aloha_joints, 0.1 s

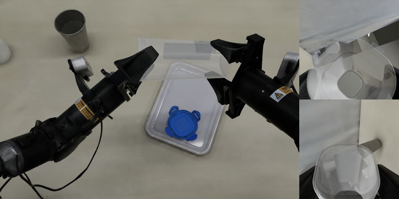R joints 22 59 -44 41 17 61, 299 -126 320, 74 54 -40, -49 3 -87, 63. L joints -43 82 -33 6 -55 -79, 293 4 326, 67 -73 13, -26 -8 96, 79. Camera 46 -7 782, 35 1 -94, 3 -100 0
[-0.747, 1.435, -0.570, 0.099, -0.954, -1.384, 0.79, 0.391, 1.038, -0.770, 0.720, 0.291, 1.069, 0.64]

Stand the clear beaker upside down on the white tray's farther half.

[-0.747, 1.435, -0.569, 0.099, -0.954, -1.385, 0.68, 0.395, 1.038, -0.770, 0.701, 0.288, 1.089, 0.48]
